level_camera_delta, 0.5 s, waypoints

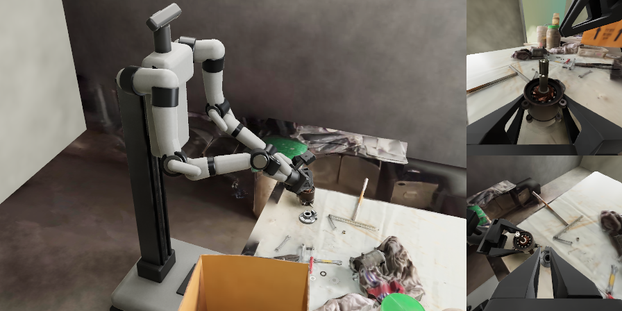R 272 1120 1448, 69 63 36, 47 -1 -88, 15. L 281 1215 1534, 37 14 -92, -93 0 -37, 60. Base. Camera 1274, 0 56 83, 100 0 0

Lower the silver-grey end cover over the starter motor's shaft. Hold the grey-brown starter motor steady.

R498566488498503507524 L500500500500500500488
